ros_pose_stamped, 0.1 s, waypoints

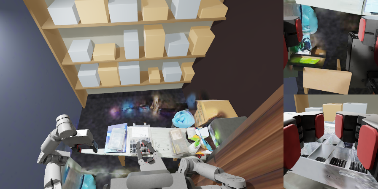R 438 15 61, 94 34 -5, 34 -94 -1, 30. L 376 428 144, -1 0 -100, -4 -100 0, 106. Camera -47 22 1266, 65 -3 -76, -7 -100 -2
right_pose: {position: {x: 0.4383, y: 0.0150, z: 0.0607}, orientation: {x: -0.713, y: -0.124, z: -0.679, w: 0.123}}
right_gripper: {position: 0.0299}
left_pose: {position: {x: 0.3764, y: 0.4276, z: 0.1443}, orientation: {x: -1.000, y: 0.020, z: 0.006, w: 0.001}}
left_gripper: {position: 0.1060}

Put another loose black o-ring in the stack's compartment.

right_pose: {position: {x: 0.4351, y: 0.0165, z: 0.0748}, orientation: {x: -0.709, y: -0.163, z: -0.667, w: 0.160}}
right_gripper: {position: 0.1059}
left_pose: {position: {x: 0.3760, y: 0.4273, z: 0.1443}, orientation: {x: -1.000, y: 0.020, z: 0.006, w: 0.001}}
